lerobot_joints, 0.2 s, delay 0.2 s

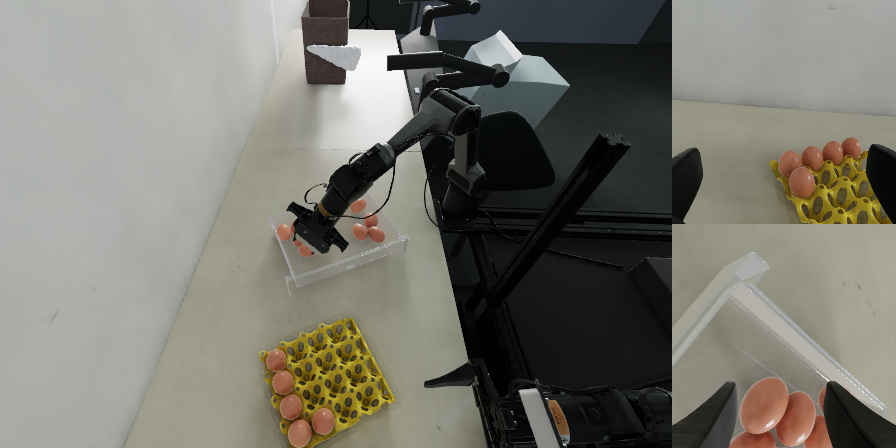R joints 35 114 -84 -21 42 -20, 425 -81 121, 45 0 -89, 82 -40 42, 49. L joints 6 1 1 -2 10 -3, 185 309 224, 99 8 -12, 9 -99 5, 98. Camera 330 399 736, 3 -66 -75, -100 -5 0
{"right_j1.pos": 34.8, "right_j2.pos": 114.3, "right_j3.pos": -84.4, "right_j4.pos": -20.6, "right_j5.pos": 42.5, "right_j6.pos": -20.4, "right_grip.pos": 50, "left_j1.pos": 6.1, "left_j2.pos": 1.2, "left_j3.pos": 0.6, "left_j4.pos": -1.6, "left_j5.pos": 9.9, "left_j6.pos": -2.5, "left_grip.pos": 100}

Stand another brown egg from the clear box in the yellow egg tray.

{"right_j1.pos": 28.5, "right_j2.pos": 118.9, "right_j3.pos": -90.9, "right_j4.pos": -18.1, "right_j5.pos": 51.6, "right_j6.pos": -33.2, "right_grip.pos": 50, "left_j1.pos": 6.1, "left_j2.pos": 1.2, "left_j3.pos": 0.6, "left_j4.pos": -1.6, "left_j5.pos": 9.9, "left_j6.pos": -2.5, "left_grip.pos": 100}
